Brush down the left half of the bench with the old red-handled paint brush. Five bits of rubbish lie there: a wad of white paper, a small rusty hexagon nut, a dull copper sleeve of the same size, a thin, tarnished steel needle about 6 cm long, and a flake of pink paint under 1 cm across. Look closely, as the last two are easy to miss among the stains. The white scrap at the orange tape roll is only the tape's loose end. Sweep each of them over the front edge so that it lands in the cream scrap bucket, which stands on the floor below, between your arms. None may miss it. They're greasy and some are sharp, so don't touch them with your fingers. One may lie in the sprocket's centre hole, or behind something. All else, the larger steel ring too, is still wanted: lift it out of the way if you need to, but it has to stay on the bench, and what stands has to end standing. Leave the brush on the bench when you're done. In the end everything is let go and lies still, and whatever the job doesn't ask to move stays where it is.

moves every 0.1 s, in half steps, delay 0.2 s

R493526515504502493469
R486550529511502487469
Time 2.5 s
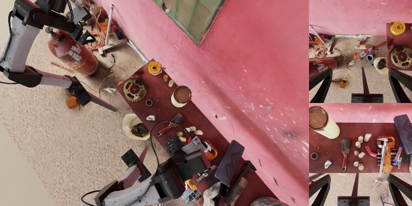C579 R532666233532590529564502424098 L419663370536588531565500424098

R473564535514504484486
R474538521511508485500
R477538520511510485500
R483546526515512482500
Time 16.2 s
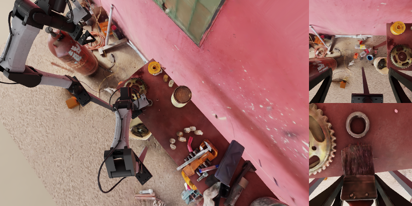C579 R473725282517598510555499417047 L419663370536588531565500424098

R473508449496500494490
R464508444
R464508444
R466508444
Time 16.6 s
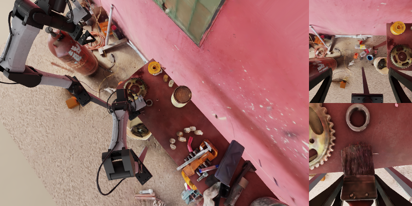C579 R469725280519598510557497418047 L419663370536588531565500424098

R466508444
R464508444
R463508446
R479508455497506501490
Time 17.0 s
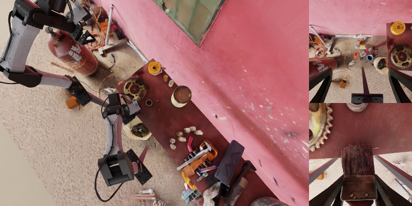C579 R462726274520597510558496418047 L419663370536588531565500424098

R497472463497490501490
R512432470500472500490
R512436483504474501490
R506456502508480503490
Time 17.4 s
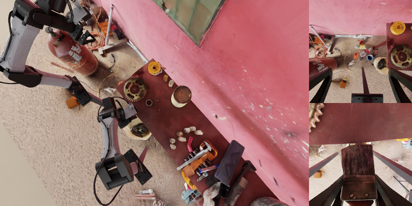C579 R458725268520598506559493419047 L419663370536588531565500424098

R504482506504488501490
R504490499502492501490
R506490502
R506490502
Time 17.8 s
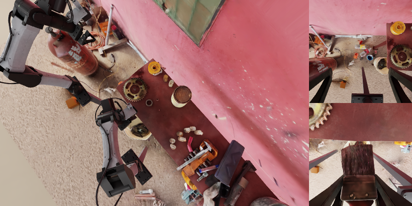C579 R458719267519598509565494425047 L419663370536588531565500424098

R504490501
R504492501
R504494499
R504498499
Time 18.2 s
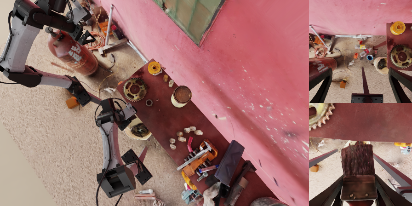C579 R458718267518598510567495426047 L419663370536588531565500424098

hold
hold
hold
hold
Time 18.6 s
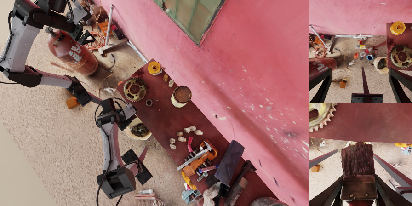C579 R458718267518598511567496426047 L419663370536588531565500424098

R527502515500486500490
R551502532500472500490
R544502527500472500490
R542502531500460500490
R546502539499452502490
R539502530498462499490
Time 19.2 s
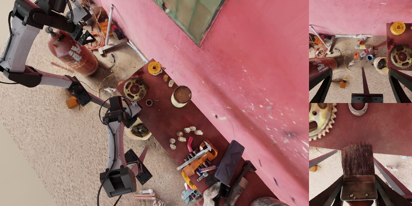C579 R466718270517598512573496431047 L419663370536588531565500424098

R539502534498456499490
R543502548499452502490
R536504544499462502490
R538510544496456501490
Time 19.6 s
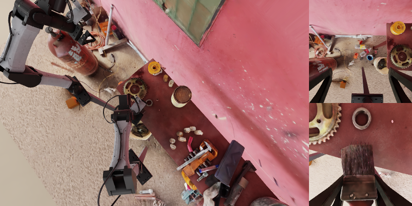C579 R474717275515598515583496445047 L419663370536588531565500424098

R543512548495452503490
R536510544497460501490
R538510544499456502490
R542510550499452504490
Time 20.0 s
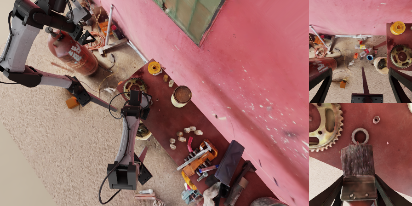C579 R484716281512598517592496460047 L419663370536588531565500424098

R535512546499460504490
R539514549497458501490
R541512554499454504490
R535512547499462504490
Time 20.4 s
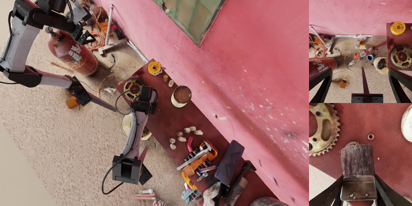C579 R492716286509598519597495477047 L419663370536588531565500424098

R539514542497458503490
R541516547496452505490
R534516545498460506490
R521548532498468506490
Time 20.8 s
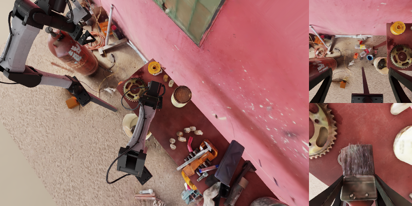C579 R500715293506598520600495495047 L419663370536588531565500424098

R507574523496474505490
R503588522496478505490
R498586506494486506490
R492578493491492508490
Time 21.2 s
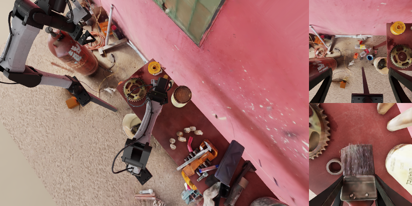C579 R506719299504597523599493509047 L419663370536588531565500424098

R488552485491494508490
R489532482493496508490
R492526474493498508490
R492524466495498509490
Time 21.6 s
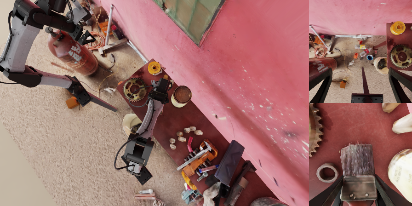C579 R507725300504597522599493513047 L419663370536588531565500424098

R496522450496498507490
R497522438494498506490
R497522434494502504490
R497522434494506504490
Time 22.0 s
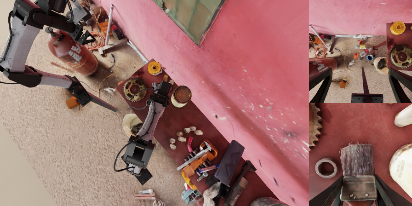C579 R508726296502598522599495513047 L419663370536588531565500424098

R491522434494520504490
R487520432494532504490
R481520437496544505490
R480520439494552504490
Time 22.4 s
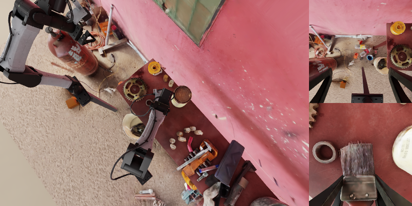C579 R508726286502598522600496508047 L419663370536588531565500424098

R478520444495558503490
R475520449495560503490
R472520453495562503490
R466520457495562503490
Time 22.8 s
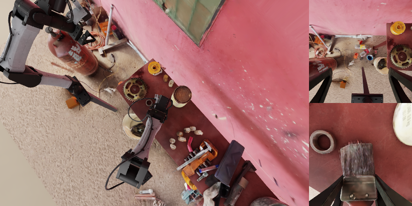C579 R506726278506598521599497485047 L419663370536588531565500424098

R463518460495562503490
R462518462495562503490
R462520462495562503490
R460518461495562503490
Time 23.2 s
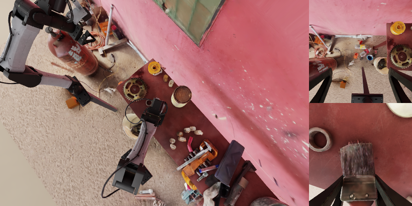C579 R502726273512598518591497458047 L419663370536588531565500424098

R458518463496562501490
R456518462496562501490
R453518463496564501490
R451518465497564501490
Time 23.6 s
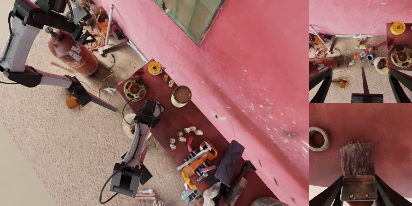C579 R496726270516598515576497435047 L419663370536588531565500424098

R448520468497564501490
R444520466496562501490
R442520466496552501490
R442518466496542501490
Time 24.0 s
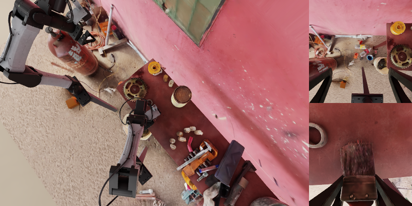C579 R488727267519598510555498417047 L419663370536588531565500424098

R445518463496528501490
R444518460496518501490
R444516458496512501490
R442516458496510501490
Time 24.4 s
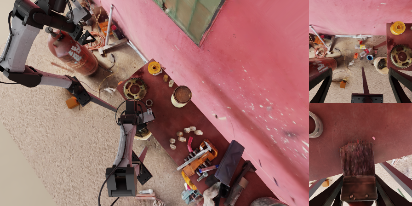C579 R479727264521598507541498409047 L419663370536588531565500424098

R444516458496510501490
R444516458496508501490
R463472466496508501490
R479430474496508501490
